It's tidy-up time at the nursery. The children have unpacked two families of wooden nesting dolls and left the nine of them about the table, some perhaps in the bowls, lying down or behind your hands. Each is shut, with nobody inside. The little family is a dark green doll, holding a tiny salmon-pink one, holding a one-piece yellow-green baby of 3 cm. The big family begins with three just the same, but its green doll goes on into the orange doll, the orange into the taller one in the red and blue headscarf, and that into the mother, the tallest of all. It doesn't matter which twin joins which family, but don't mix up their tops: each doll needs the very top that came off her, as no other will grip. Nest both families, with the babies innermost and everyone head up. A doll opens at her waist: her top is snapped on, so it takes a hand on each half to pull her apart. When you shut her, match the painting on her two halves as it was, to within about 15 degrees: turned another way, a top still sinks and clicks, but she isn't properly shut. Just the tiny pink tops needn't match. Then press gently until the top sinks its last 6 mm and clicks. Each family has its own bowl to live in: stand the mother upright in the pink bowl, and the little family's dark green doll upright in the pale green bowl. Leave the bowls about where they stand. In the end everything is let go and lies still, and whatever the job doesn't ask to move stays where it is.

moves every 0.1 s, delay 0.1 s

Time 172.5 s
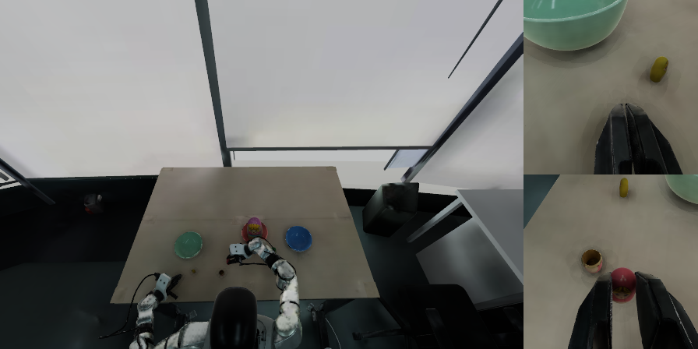C549 R464755335419555479475500597017e524717307 L410765320543545578587503451002e409722251

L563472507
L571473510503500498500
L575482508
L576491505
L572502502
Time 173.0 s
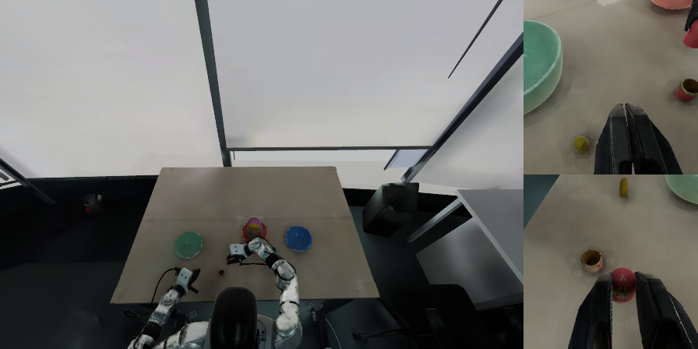C549 R464755335419555479475500597017e524717307 L436756324542543580587504452002e408717249

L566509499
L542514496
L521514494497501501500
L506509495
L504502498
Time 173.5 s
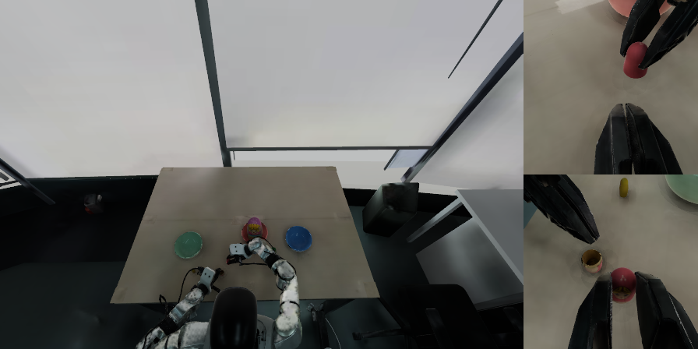C549 R464755335419555479475500597017e524717307 L456759324542545579587503451002e410726254

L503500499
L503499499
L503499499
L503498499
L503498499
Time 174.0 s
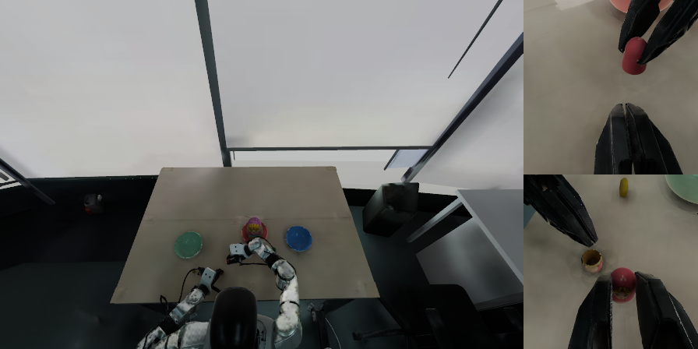C549 R464755335419555479475500597017e524717307 L456759324542545579587503451002e410726254

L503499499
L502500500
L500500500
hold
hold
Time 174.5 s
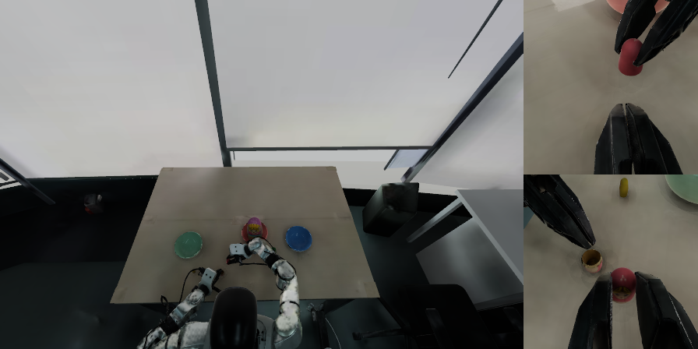C549 R464755335419555479475500597017e524717307 L457759324543545579587503451002e410726253

L484497498500500500506
L469494496500500500506
L446495495501499499512
L433494496503499498510
L426498498504499499513
L427502499504499500509
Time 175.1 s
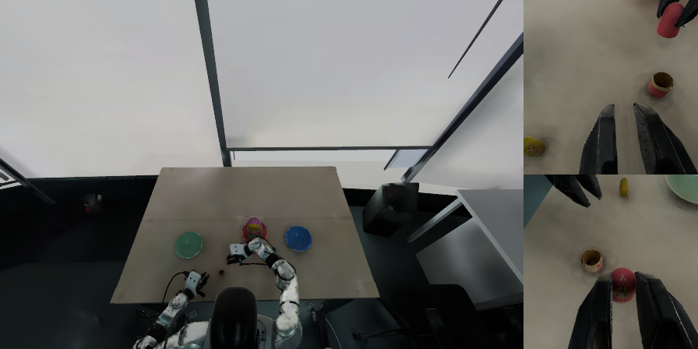C549 R464755335419555479475500597017e524717307 L442760320543547577587501451014e408718247

L442506498503499500508
L456508497
L476504498
L487502499
L495500500
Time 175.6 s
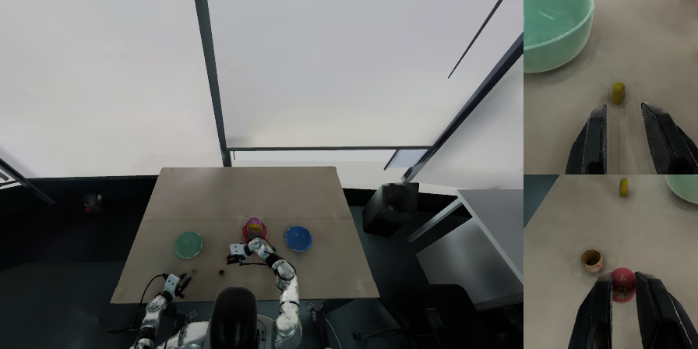C549 R464755335419555479475500597017e524717307 L420763319544544579587502450025e409719247

L496499500
L496499501
L496499501
L496500500
L498499500
hold
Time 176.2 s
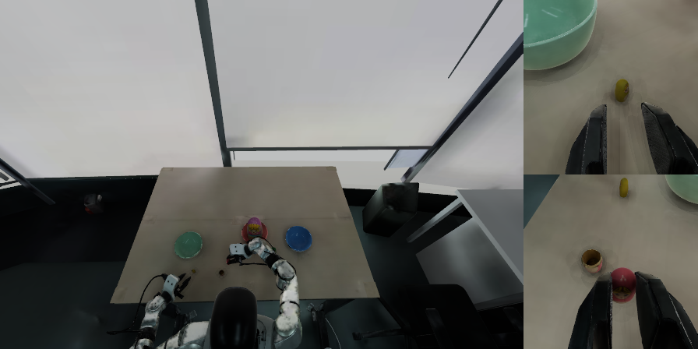C549 R464755335419555479475500597017e524717307 L419763319543544579587503451025e409719247

hold
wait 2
L504503506
L508506512
L510511516
L510516515497500501500
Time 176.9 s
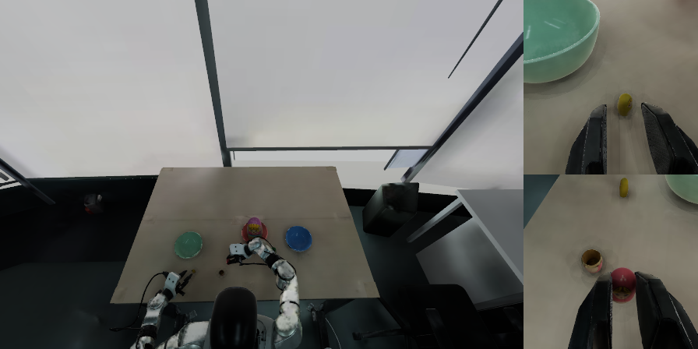C549 R464755335419555479475500597017e524717307 L421762322544541580587503451025e409721248

L508515511497500501500
L506513506497500501500
L503509502
L501506500
L500504499
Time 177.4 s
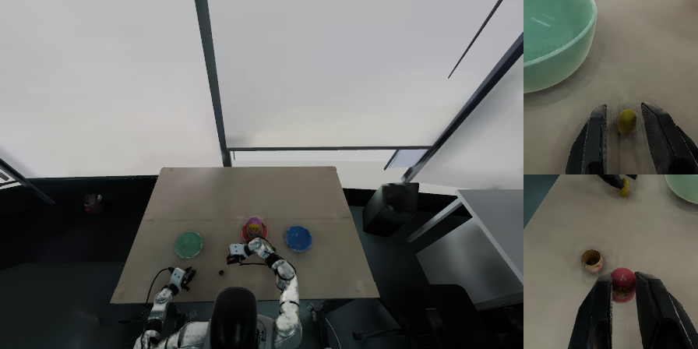C549 R464755335419555479475500597017e524717307 L424766327543542580587502451025e410725252

L500503499
L501503499
L501503500
L501502500
hold
hold
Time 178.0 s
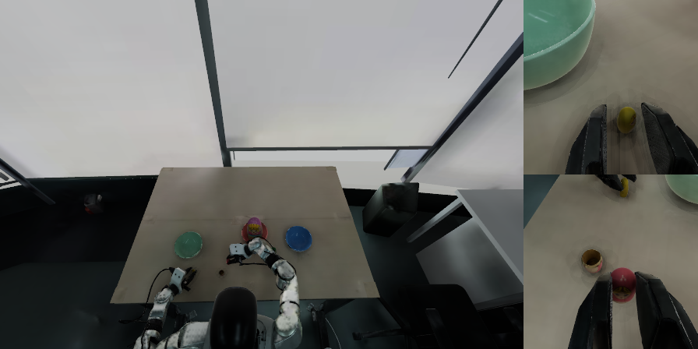C549 R464755335419555479475500597017e524717307 L424766326543543579587502451025e410725252

hold
hold
L500500500500500501480
L500500500500500501480
L500500500500500500490
hold
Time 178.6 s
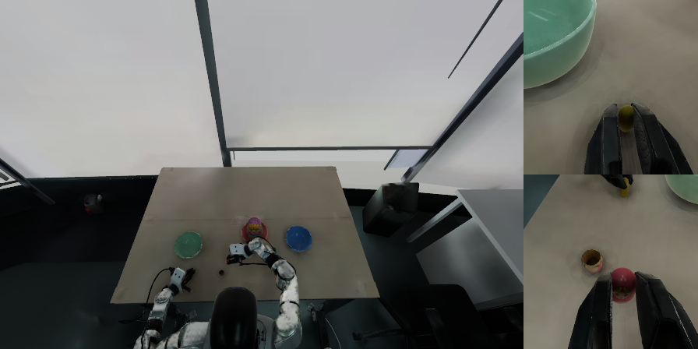C549 R464755335419555479475500597017e524717307 L423767326543544579587503451010e410724252

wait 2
L500494500
L500488500
L519476499
L538467499
L560470498
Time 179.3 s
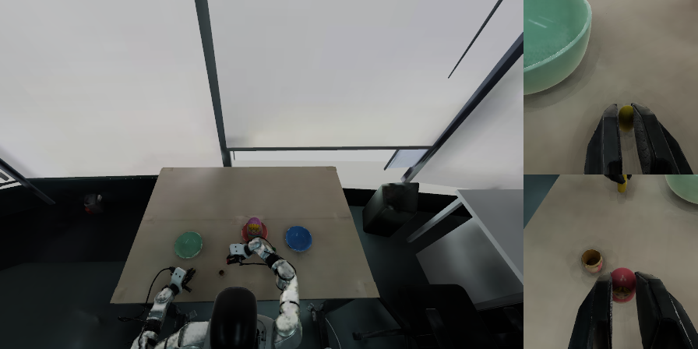C549 R464755335419555479475500597017e524717307 L426763325542545579587503451010e409722251

L569476498
L569491496
L565504492
L541511493
L520514493
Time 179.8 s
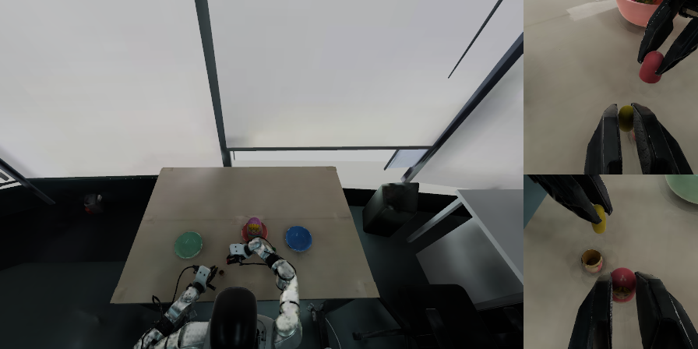C549 R464755335419555479475500597017e524717307 L453756325543542580588503452010e409724253

L506509496
L503504499
hold
hold
hold
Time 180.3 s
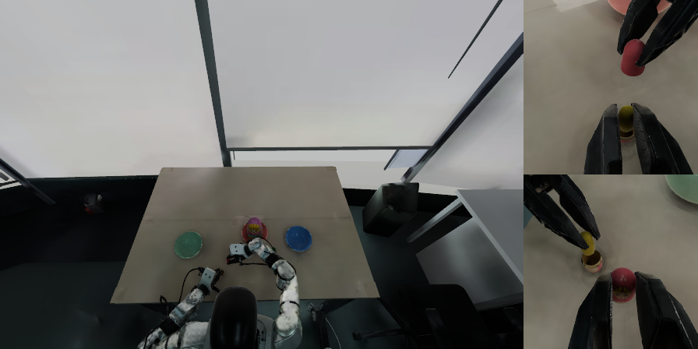C549 R464755335419555479475500597017e524717307 L456759324543545579587503451010e411727254

L502499500
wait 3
L501500500
L502501501
L502504501
L500509500
